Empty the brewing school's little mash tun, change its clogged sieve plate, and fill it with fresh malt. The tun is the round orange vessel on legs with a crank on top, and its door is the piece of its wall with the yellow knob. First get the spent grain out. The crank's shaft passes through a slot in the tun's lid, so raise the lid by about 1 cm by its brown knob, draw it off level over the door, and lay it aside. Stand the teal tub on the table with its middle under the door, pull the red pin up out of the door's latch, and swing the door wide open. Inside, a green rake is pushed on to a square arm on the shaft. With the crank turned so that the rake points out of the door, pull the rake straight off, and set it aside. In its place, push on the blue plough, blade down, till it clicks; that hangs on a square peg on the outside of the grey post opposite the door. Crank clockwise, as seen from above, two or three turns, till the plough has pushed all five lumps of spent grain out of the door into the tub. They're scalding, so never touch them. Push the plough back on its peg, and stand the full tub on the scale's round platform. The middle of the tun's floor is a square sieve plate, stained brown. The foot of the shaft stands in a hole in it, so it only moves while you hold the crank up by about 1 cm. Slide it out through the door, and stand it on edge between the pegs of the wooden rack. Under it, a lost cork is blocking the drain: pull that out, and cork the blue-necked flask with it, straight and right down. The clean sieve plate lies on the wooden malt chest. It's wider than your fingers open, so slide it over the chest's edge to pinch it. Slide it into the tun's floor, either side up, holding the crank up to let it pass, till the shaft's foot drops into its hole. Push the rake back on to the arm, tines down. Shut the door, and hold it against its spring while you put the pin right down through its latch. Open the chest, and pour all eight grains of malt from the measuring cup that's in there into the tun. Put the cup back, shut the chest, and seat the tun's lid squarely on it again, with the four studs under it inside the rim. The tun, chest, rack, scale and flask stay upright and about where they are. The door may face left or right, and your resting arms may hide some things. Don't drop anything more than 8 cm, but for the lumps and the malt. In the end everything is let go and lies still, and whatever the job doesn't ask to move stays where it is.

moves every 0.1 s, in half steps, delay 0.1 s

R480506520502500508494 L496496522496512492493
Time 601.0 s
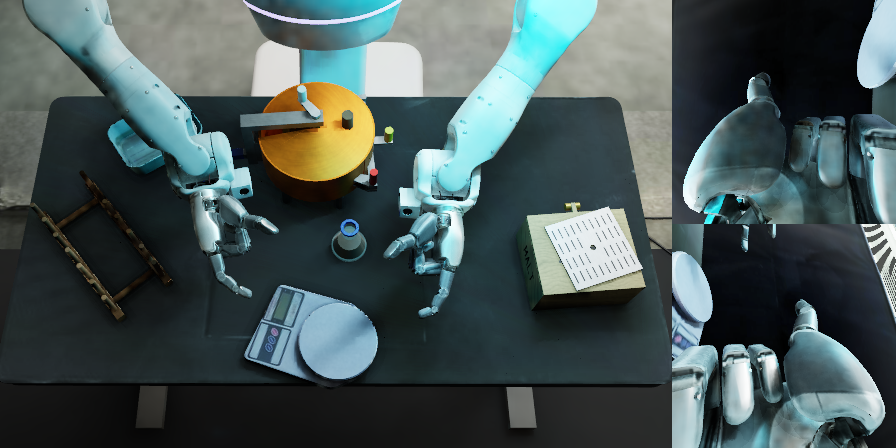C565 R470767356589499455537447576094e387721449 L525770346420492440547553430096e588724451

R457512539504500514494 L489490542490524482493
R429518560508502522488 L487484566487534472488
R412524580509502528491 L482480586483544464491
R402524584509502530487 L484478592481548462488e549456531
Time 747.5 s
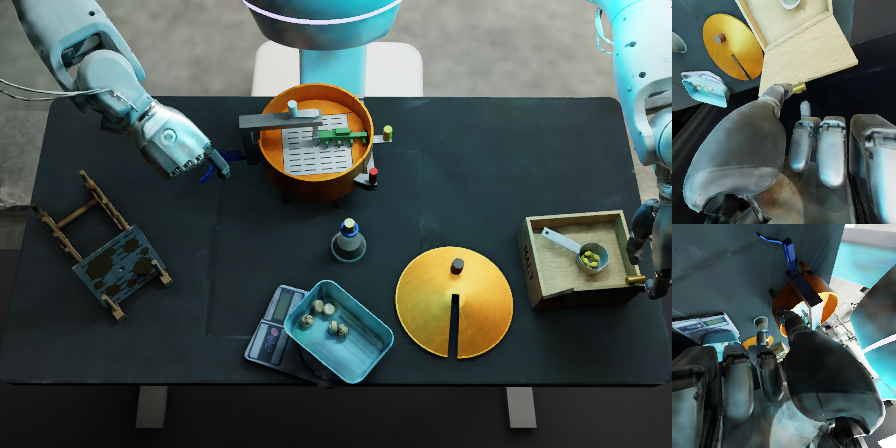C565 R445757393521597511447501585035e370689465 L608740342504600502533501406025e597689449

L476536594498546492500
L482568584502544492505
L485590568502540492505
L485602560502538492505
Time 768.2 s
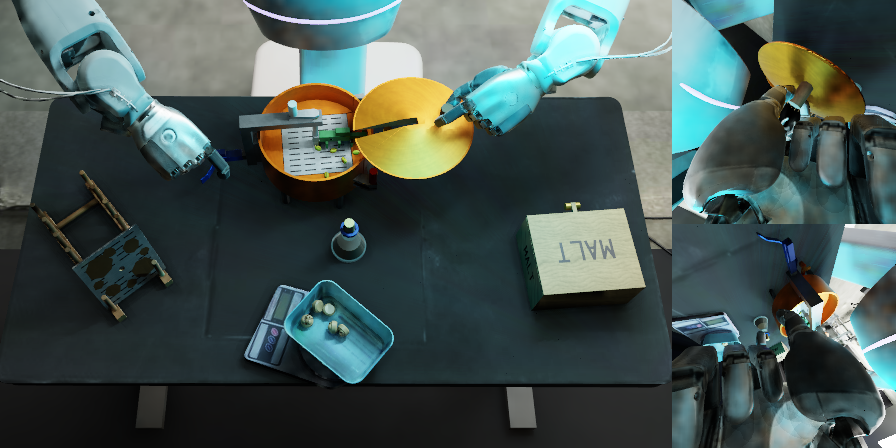C565 R445757393521597511447501585035e370689465 L543757423446578531453502412016e615691494

L492504522500514500490
L498500504
hold
hold
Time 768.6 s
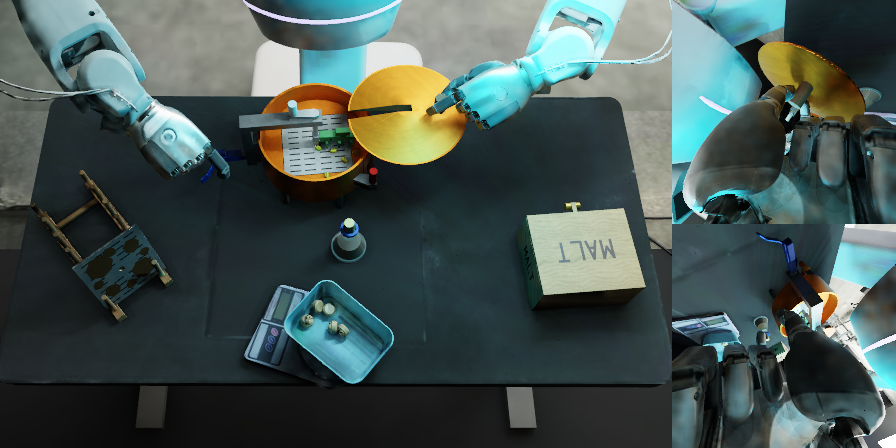C565 R445757393521597511447501585035e370689465 L542758426448578534448502415016e615691493

hold
L492508500500496502490
L482516500498492502490
L476520501498492502490
L476520503500492502490
L472512501
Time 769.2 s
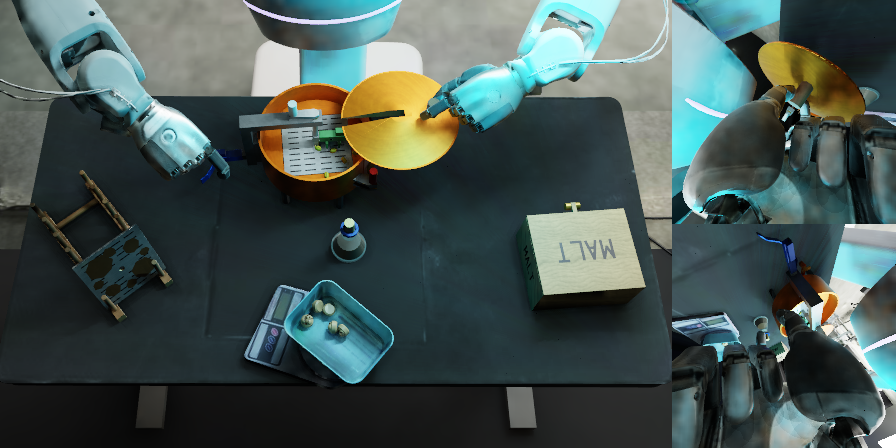C565 R445757393521597511447501585035e370689465 L538762426445578530453501412016e615692491

L466504497
L464502497
L464502499
L448500497
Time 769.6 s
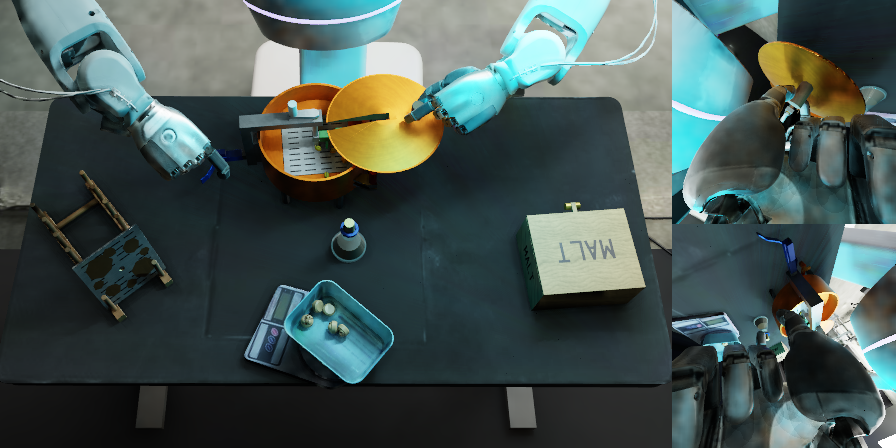C565 R445757393521597511447501585035e370689465 L530763425445578530454501411016e615693486

L434500495
L430500494
L428498494
L426498494
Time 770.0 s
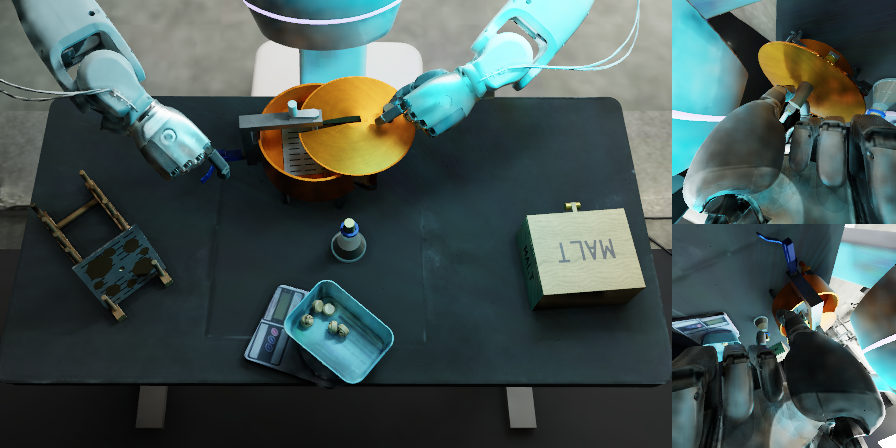C565 R445757393521597511447501585035e370689465 L516763424445578530454501411016e612695477

L426500494
L436500497
L446498497
L470510499
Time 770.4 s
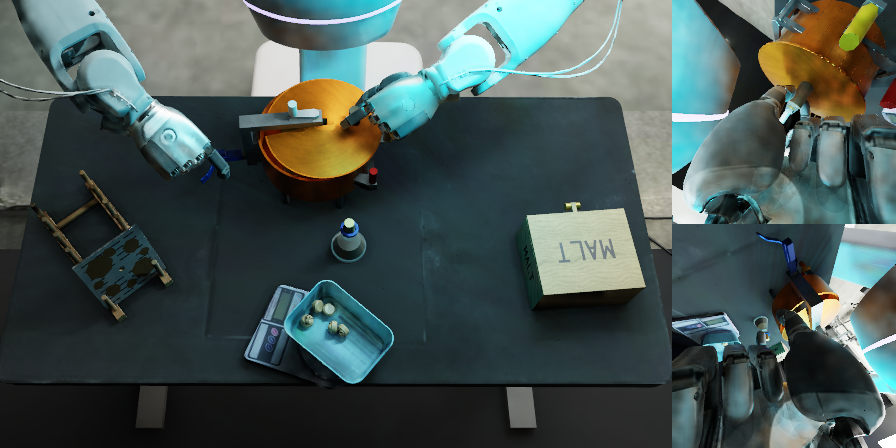C565 R445757393521597511447501585035e370689465 L502763422445578530454501411016e609697467

L492520502
L500514500
hold
hold
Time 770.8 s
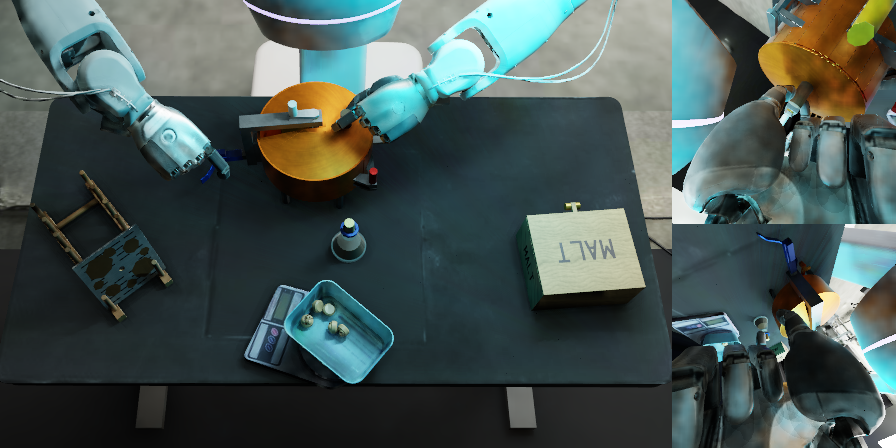C565 R445757393521597511447501585035e370689465 L501765423444577530453501412016e608698464

hold
L500500500500500500524
L500502498500500500524
L508482494500500500516
L514460492
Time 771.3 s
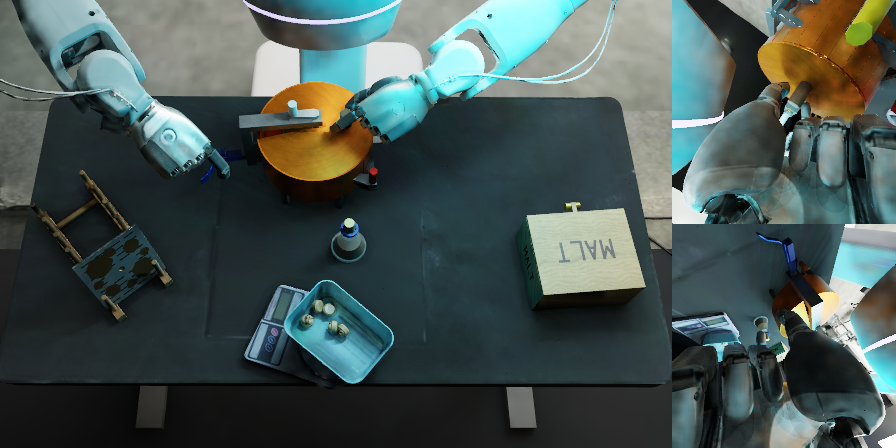C565 R445757393521597511447501585035e370689465 L501764422445577530453501412035e608697465

L514442490
L514432492
L510442494
L504454498
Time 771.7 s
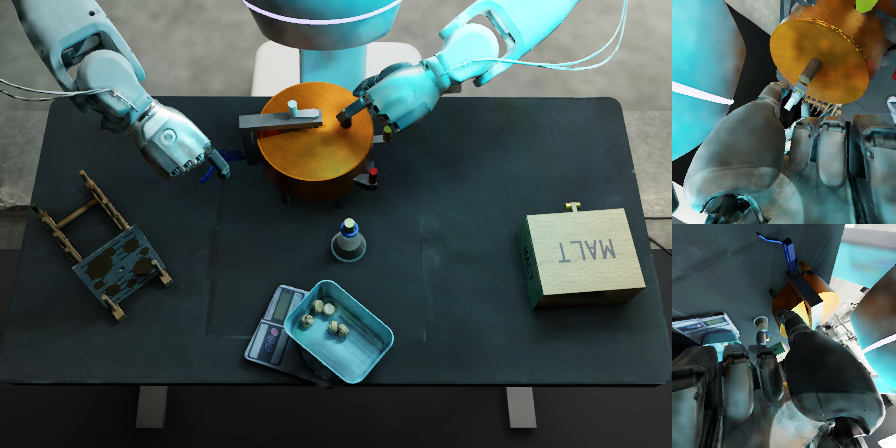C565 R445757393521597511447501585035e370689465 L504751421444577530453501412035e610694469

L500476500
L500494500
hold
hold
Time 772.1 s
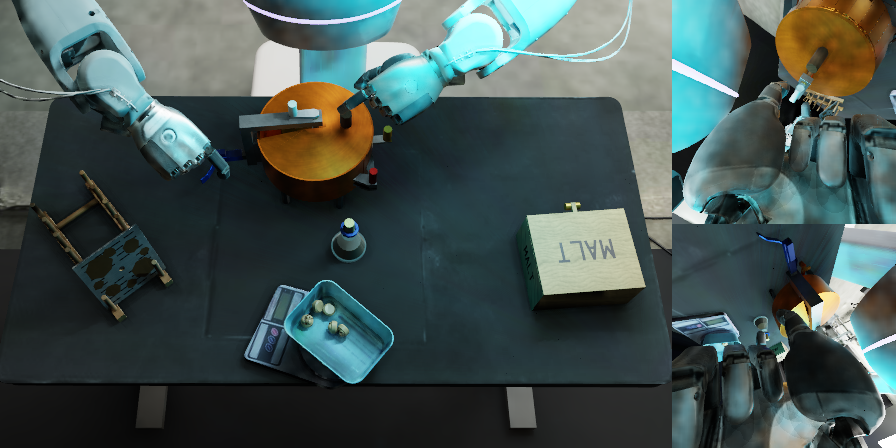C565 R445757393521597511447501585035e370689465 L504748421444577530453501412035e611693471

hold
hold
hold
hold
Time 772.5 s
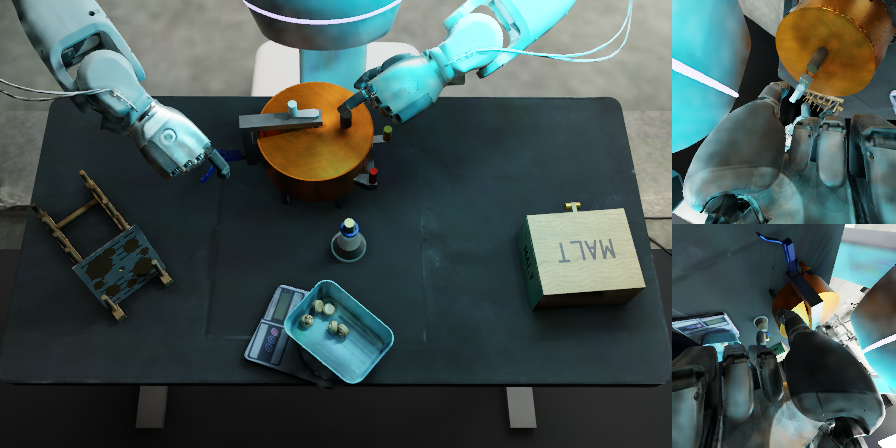C565 R445757393521597511447501585035e370689465 L504748421444577530453501412035e611693471

hold
hold
hold
hold
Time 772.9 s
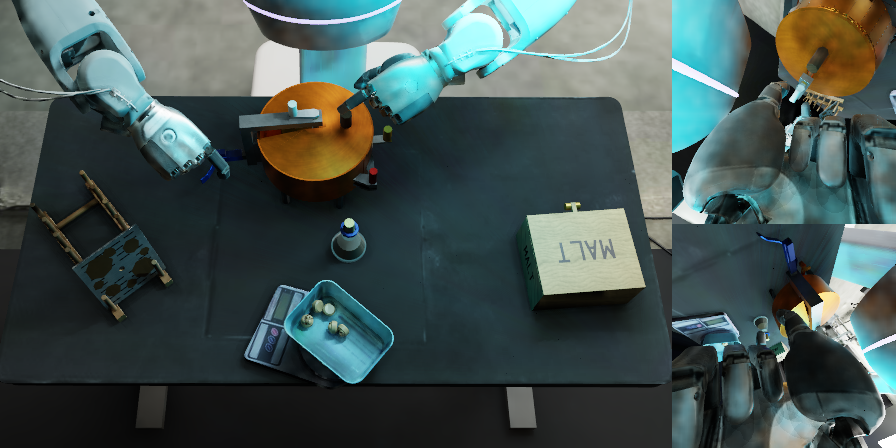C565 R445757393521597511447501585035e370689465 L504748421444578530453501412035e611693471

hold
hold
hold
hold
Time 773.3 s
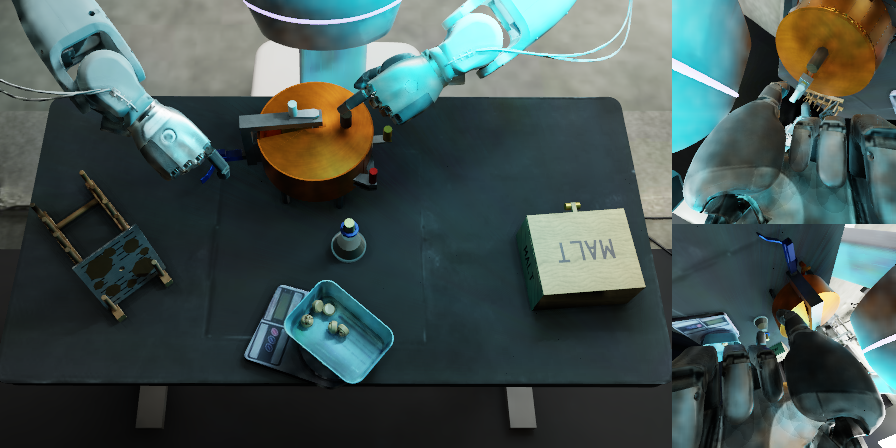C565 R445757393521597511447501585035e370689465 L504748421444578530453501412035e611693471

done
